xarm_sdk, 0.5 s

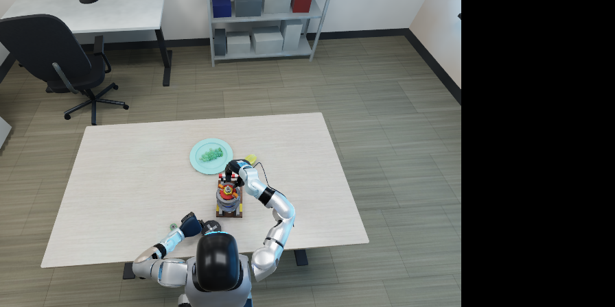R 349 -66 251, -42 58 -70, 88 45 -15, 31, tips -55 63 113, -52 101 120, -62 49 36. L 276 131 16, 62 10 -78, 16 -99 1, 29, tips 2 63 123, 2 100 130, 42 42 54. Camera -154 -32 1215, 56 -3 -83, -7 -100 -1
right.set_servo_cartesian([349.0, -65.5, 251.4, -167.6, -44.6, 108.4])
right.set_gripper_position(262)
right.move_thumb(-54.9, 63.0, 112.7)
right.move_index(-51.9, 101.2, 120.0)
right.move_middle(-62.0, 48.8, 35.9)
left.set_servo_cartesian([275.9, 130.9, 15.6, 179.3, -39.1, 9.9])
left.set_gripper_position(256)
left.move_thumb(2.1, 63.2, 123.5)
left.move_index(2.2, 100.1, 130.1)
left.move_middle(41.8, 41.8, 54.1)

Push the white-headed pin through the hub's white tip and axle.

right.set_servo_cartesian([350.3, -64.5, 254.4, -168.9, -44.2, 109.4])
right.set_gripper_position(236)
right.move_thumb(-55.1, 62.3, 112.7)
right.move_index(-52.0, 101.5, 120.0)
left.set_servo_cartesian([279.2, 131.3, 7.7, 179.4, -39.1, 9.8])
left.set_gripper_position(311)
left.move_thumb(2.0, 63.4, 123.5)
left.move_index(2.0, 99.5, 130.0)
